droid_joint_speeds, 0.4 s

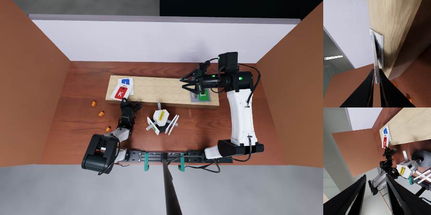R joints 6 96 114 -78 -61 45, 324 -72 396, 16 89 -42, -25 -37 -89, 43. L joints -8 84 15 50 -28 89, 353 271 113, 90 33 -28, -32 5 -95, 9. Camera 23 32 896, 34 -1 -94, 1 -100 1

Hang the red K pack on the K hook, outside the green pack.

[0.00, 0.00, 0.00, 0.00, 0.00, 0.00, 0.55, 0.00, -0.47, 0.26, -0.72, 0.00, -0.02, 1.00]
